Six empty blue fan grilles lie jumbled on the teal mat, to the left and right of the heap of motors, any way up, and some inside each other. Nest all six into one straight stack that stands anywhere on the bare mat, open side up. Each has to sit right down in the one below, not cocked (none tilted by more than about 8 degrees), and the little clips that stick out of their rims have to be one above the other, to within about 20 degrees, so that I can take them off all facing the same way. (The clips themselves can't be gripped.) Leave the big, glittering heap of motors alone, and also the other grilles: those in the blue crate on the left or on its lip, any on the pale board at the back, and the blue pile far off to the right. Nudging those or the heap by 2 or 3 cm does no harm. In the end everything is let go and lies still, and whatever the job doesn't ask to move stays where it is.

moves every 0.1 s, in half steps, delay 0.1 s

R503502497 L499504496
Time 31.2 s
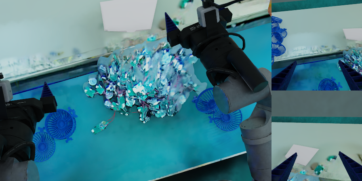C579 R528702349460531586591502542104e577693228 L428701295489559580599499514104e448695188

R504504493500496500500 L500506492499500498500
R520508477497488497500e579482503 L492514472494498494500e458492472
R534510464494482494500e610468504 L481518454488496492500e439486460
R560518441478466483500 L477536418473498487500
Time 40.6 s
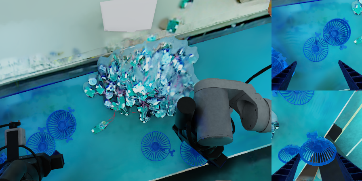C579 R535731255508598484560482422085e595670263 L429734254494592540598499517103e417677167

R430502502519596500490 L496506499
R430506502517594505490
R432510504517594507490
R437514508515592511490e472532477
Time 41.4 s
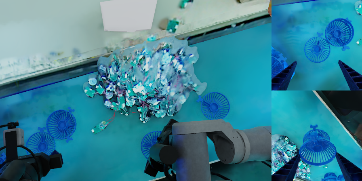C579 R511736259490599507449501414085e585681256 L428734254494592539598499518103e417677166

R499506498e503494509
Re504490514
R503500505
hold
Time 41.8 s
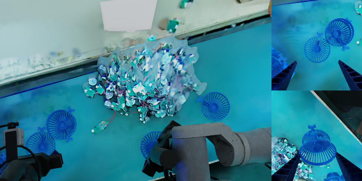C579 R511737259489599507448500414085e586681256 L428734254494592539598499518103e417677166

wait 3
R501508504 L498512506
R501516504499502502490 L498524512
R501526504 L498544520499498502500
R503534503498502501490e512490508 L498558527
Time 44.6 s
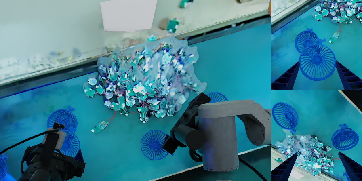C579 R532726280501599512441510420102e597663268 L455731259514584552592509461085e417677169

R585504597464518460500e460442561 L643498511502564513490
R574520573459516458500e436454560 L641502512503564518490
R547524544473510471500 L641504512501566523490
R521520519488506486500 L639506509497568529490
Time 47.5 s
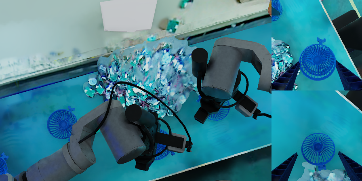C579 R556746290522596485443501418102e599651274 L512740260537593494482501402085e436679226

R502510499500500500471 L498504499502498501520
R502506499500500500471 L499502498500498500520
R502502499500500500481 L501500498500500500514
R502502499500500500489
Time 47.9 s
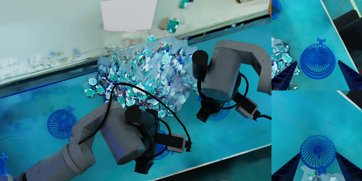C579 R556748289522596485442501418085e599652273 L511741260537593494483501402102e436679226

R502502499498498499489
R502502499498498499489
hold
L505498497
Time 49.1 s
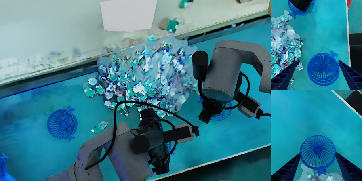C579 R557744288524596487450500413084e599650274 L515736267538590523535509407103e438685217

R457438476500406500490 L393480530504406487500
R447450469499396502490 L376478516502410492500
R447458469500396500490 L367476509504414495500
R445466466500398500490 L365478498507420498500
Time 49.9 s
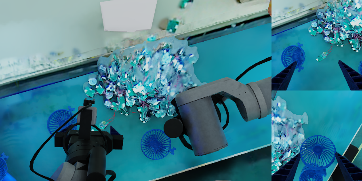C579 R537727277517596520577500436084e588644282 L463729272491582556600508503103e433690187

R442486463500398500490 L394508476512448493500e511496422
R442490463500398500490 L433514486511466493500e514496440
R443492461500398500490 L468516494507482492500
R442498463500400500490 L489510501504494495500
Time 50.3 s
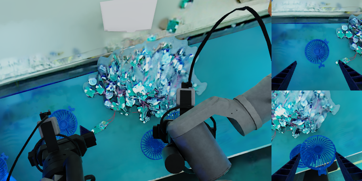C579 R524725269496597526599500516084e580641285 L446731269478579558594502534103e434689174

R444502464500400500490 L494504498
R448512465500404500490
R451520468500406500490e479508502
R470524482501438498490e490516497
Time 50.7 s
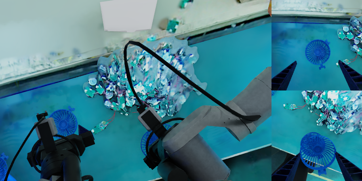C579 R514726262481597518569500572084e575639286 L445731269478579558594501535103e434689173

R488524492500470500490
R496514499500488500490
R502506501
hold
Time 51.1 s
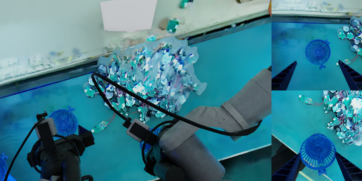C579 R511730260478597514552500585084e574641286 L445731268478579558594501535103e434689173

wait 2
R502508501 L496512507500498500500
R502516501 L496524513498496499500
R502524499498500499490 L492544525497490497500
R504530499496500501490 L491556537497488495500
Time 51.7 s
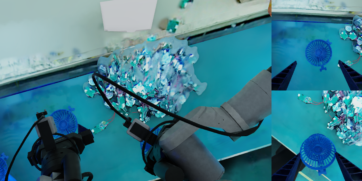C579 R511732261478597514552500585084e575642286 L444735270477579556593501537103e435690174

R504526501 L489550530499492498500
R503520503 L492536520
R500510500 L496520511
R501506498 L498512508
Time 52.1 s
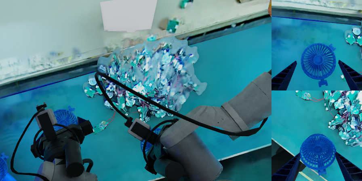C579 R511737261478597512552501585084e576645285 L442744275476580554591500542103e437691178

R500504500500500500520 L500504506500500500470
R500502500500500500520 L501500504500500500470
R500500500500500500515 L501500502500500500482
L502500501500500500489
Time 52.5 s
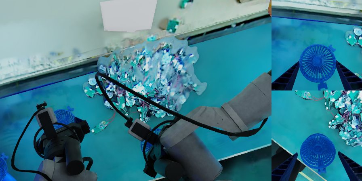C579 R511737261478597512552501585101e576645285 L442744276476580554591499542086e437691178

L502500501500500500489
L502500501500500500489
hold
R500494500 L500494500
R500488500 L500486500
R503460505497500497500 L501464502
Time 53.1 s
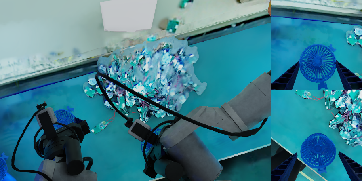C579 R512737260478597512552502585102e576644285 L442744275475580554591500542085e437691179

R504438507493500496500 L501446504
R531416537482498490500 L527424515496522507490
R563406555470496482500 L552408522489542515490
R579420591479502487500e593428476 L594420529489560507490
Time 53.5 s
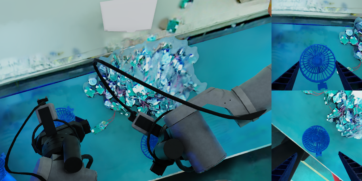C579 R518724262486599498550509586102e582633285 L445733276478582553594505533085e435691184

R590440597487504494500e597456465 L623444529491572495490e495492576
R608464592500506500500 L632464511495574484490e492492548
R609474596512506508500 L634470499497574476490
R602488582523504513500 L628480479501572475490
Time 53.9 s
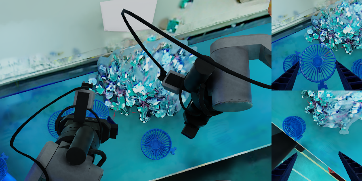C579 R538713281488599493551512585102e601621277 L471723279511586551598499481085e433690197

R592494576532506518500 L625488467504570472490
R559502541523502513500 L621502447508568480490
R533506516513502506500 L615510439512564487490
R508504502505500504500 L602522433513560500490
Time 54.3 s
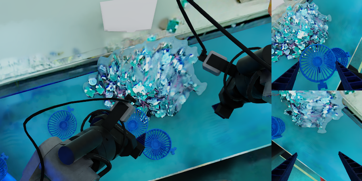C579 R553712295479597511553502585102e617614263 L498720271548578539574487435085e431689198

R504502499 L581528439515554511490
L549524463512536514490
L524518482509520511490
L506510495504508507490
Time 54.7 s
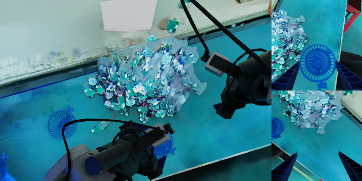C579 R554712295478597512553501585102e618613262 L512725262554579530550498414085e432689199

L503504497
hold
hold
hold
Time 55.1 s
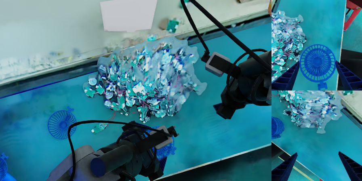C579 R554712295478597512553501585102e618613262 L512726261553580529548500413085e432689199

L499514498
L499526498499500504490
L497534497
L499532498
L499524498
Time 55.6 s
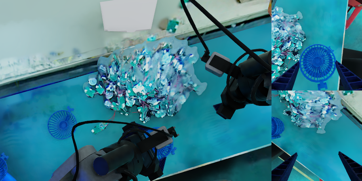C579 R554712295478597512553501585102e618613262 L512730261552580529549500413085e432689198

L499516498
L500506500499500502520
L498502499499500502520
L501500498500500500514
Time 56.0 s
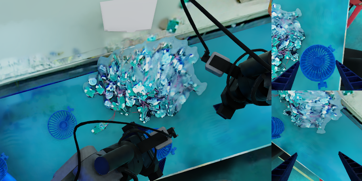C579 R554712295478597512553501585102e618613262 L512733261551581529549500413102e432689197

hold
hold
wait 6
R497500497 L496496499
R492498493498502499500 L494492498
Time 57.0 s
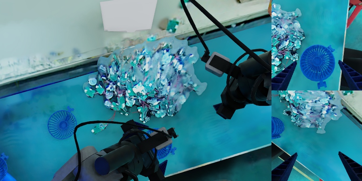C579 R554712295478597512553501585102e618614262 L512733261551581529549500413103e432689197

R476496482492514500500 L480476492
R461492476488522498500 L466462487500496500500
R431488460478540497500 L431462521506468495500
R410486445468558494500 L403468552507444490500
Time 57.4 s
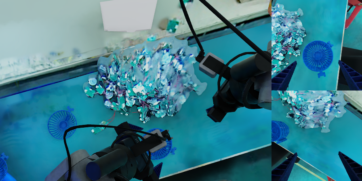C579 R548712289480598507565507576102e614616267 L506728260550580532553500415103e429688194

R395488439466570489500 L379482559510432488500
R394492438465576485500 L374490555512426489500
R392502435466576481500 L366504534514422490500
R398512437467578477500e390558546 L364508519516422490500
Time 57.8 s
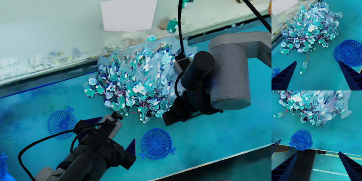C579 R527711275488599489595514528102e596623281 L482724272533573560587501451103e429687177

R420530446473564479500e410560527 L364520494512424493500
R438544456478550483500 L365526482514424496500e608494395
R470538476489530488500 L387540472511436497500e611492417
R488526490495514494500 L405552469509446499500
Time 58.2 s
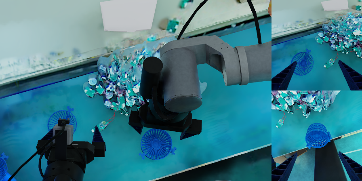C579 R512718264495597475599501483102e579633286 L452728271494563578600500508103e445686155

R498512501 L445544481504466499500
L480534492500484500500
L494516500e491502503
L496508499e480500502
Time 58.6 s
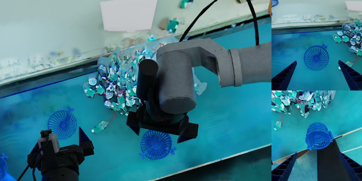C579 R512719264495597475598500481102e578635286 L444735269481561577597499524103e456685150

hold
hold
hold
R499514496
R500528492
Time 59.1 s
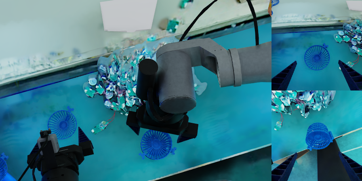C579 R511720264495597475598500481102e577636286 L444735269482561577597500523103e454685150

R502552486499498498500
R501568482
R501560482
R504544487
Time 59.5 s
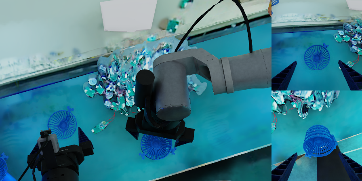C579 R511730261496597475598499482102e575641286 L444735269482561577597500523103e454685151

R500526494
R501514496
R500506500500500500470
R502502501500500500470
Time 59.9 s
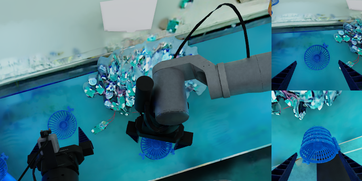C579 R511735260496597474598499482097e575644285 L444735269482561577597500523103e454685151

R500500500500500500481
R500500500500500500489
R500500500500500500489
R500500500500500500489
R500496500
R500490500
R500470500
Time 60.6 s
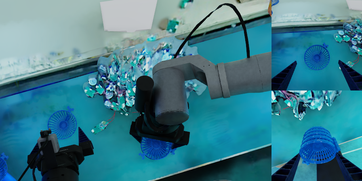C579 R511735260496597474598499482085e575643285 L444735269482561577597500523103e454685151

R500452500
R498462501507462504490
R500482500513426506490e465500504
R499494498515412507490e451506502
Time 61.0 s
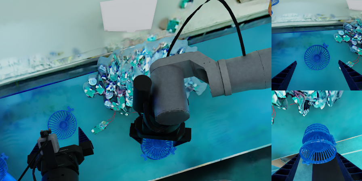C579 R512728260499597477600501500085e573640286 L444735269482561577597500523103e454685151

R497496497513410506490
R499496498510408501490
R501496498509408499490
R501498502507408496490
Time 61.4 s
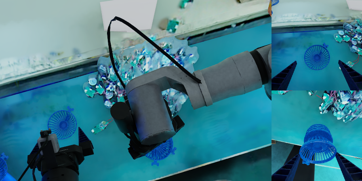C579 R511728260508599487578502562085e563640286 L444735269482561577597500523103e454685151

R502498501506408494490e447504494
R500498500503408490490e447506490
R499498498499408489490
R499498502500414487490
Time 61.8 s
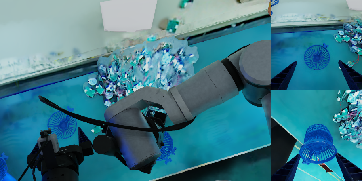C579 R511728259518598500512498599085e550640285 L444735269482561577597500523103e454685151

R501498502498420487490
R501500502499444489490
R501500504500464492490
R501500504499482496490
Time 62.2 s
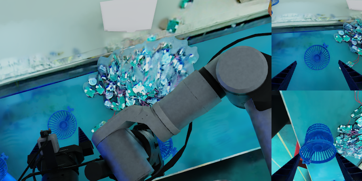C579 R512728259524597507471500596085e543639283 L444735269482561577597500523103e454685151

R501498504e492486500
R501498504e496488501
R499498504
hold
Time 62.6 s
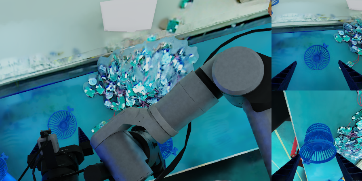C579 R512728260525597508467501594085e541637283 L444735269482561577597500523103e454685151

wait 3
R501506502 L498512506496500499500
R501512502502500499490 L496524511492498498500
R503522503 L493540523485496495500
R503528503502500499490 L491552531478496495500e461530572
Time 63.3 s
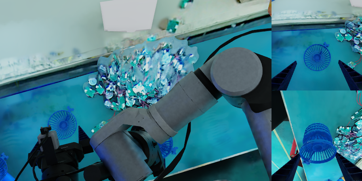C579 R512729261525596509467500594085e541638283 L444739270482565574597499524103e453687154

R503524503 L491542529488498498500e458518556
R501520498 L495532522
R501512498 L499522510
R501508496 L500510506
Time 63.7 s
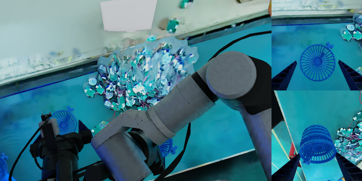C579 R512733261526596510467499594085e540640282 L442747275482571569597500526103e448690163

R501504498498500501519 L501502504500500500470e484498505
R501504498498500499519 L501500502500500500470e484498504
R501502498500500500514e496492501 L500500500500502500482
R499502496 L500500500500500500489
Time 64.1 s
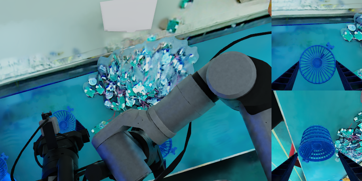C579 R512734261526596510467499595102e541640282 L442747276482571569597500526086e446691164

L500500500500500500489
L500500500500500500489
hold
R501494498 L500494500
R501490498 L502486501
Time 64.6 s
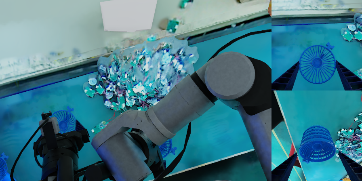C579 R512734261525596510467499594102e540639282 L442747276482571568597500526085e446690164

R505468504496502499500 L502466501
R510448507492502498500 L501450502
R548444527481504492500 L521422500490516505490e456498526
R588448542471504487500 L541402496480532511490e439500561
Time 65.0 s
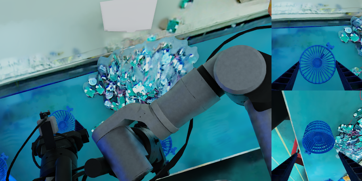C579 R515727261528596504467506594102e545635284 L443741275483573566597501524085e443690166

R615466556474506488500 L585408497477558507490
R620484554480506492500 L616434490472572502490
R626496551489504495500 L624452484479578500490
R625500555 L629460483487580494490
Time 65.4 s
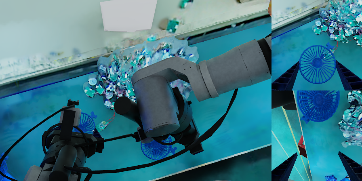C579 R537721273534593488471523593102e568629288 L462727271507584553598504481085e432690182

R624506553511500505500 L627472476495576488490
R625510555520498508500 L626478478503574482490
R613514541524496510500 L627486474510572480490
R598516536528496511500 L627490474517570478490e490494518
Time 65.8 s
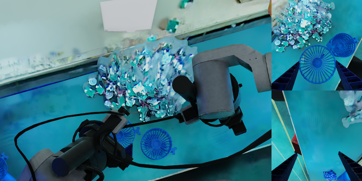C579 R563722285530595498469512594102e592623283 L489721266542582538572495431085e429688192

R560514516517498507500 L613502474519562481490e495496511
R533510502507500504500 L593512476517552484490
R508506502e519506487 L557516486511532491490
R505502497e511508493 L525516495506516495490
